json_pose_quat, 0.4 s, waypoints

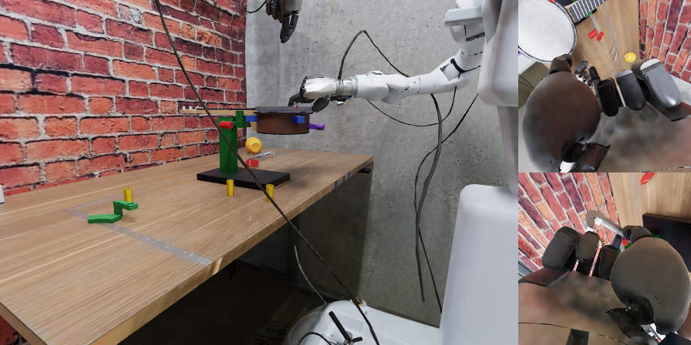R 486 -140 225, 78 -24 -58, -61 -51 -60, 6, tips -57 -155 224, -57 -169 224, -30 -140 134, -6 -137 139, 10 -146 127. L 461 6 441, 32 16 -93, 42 -91 -1, 33, tips -60 149 218, -59 192 219, -28 153 120, -7 157 116, 12 161 110. Camera 28 820 242, 52 -83 -22, -85 -53 0
{"right": {"position": [0.486, -0.140, 0.225], "rotation": [0.122, -0.749, 0.478, -0.442], "gripper": 0.006, "thumb": [-0.057, -0.155, 0.224], "index": [-0.057, -0.169, 0.224], "middle": [-0.030, -0.140, 0.134], "ring": [-0.006, -0.137, 0.139], "little": [0.010, -0.146, 0.127]}, "left": {"position": [0.461, 0.006, 0.441], "rotation": [0.045, -0.960, -0.213, -0.176], "gripper": 0.033, "thumb": [-0.060, 0.149, 0.218], "index": [-0.059, 0.192, 0.219], "middle": [-0.028, 0.153, 0.120], "ring": [-0.007, 0.157, 0.116], "little": [0.012, 0.161, 0.110]}}

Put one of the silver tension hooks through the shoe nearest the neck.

{"right": {"position": [0.499, -0.097, 0.273], "rotation": [0.145, -0.744, 0.302, -0.578], "gripper": 0.000, "thumb": [-0.058, -0.155, 0.224], "index": [-0.057, -0.168, 0.223]}, "left": {"gripper": 0.035, "thumb": [-0.060, 0.150, 0.218]}}
